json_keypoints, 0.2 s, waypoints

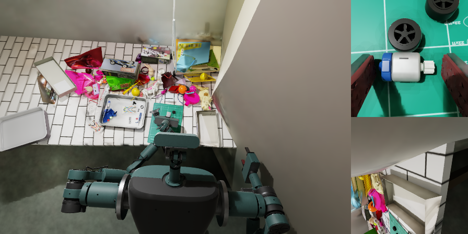R 249 -414 174, 76 0 -65, -65 0 -76, 86. L 507 60 20, 52 -6 -85, -12 -99 0, 46. Camera 46 1 1324, 34 1 -94, 6 -100 1
{"right": {"points": [157.8, -413.7, 251.4, 283.5, -414.0, 213.9, 214.8, -414.2, 133.2]}, "left": {"points": [444.5, 67.8, 121.8, 503.5, 27.9, 19.9, 511.1, 93.1, 19.9]}}

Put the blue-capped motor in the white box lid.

{"right": {"points": [157.4, -413.6, 251.0, 283.2, -414.0, 213.9, 214.7, -414.2, 133.0]}, "left": {"points": [444.7, 67.9, 118.9, 503.6, 28.3, 16.9, 511.1, 92.7, 16.9]}}
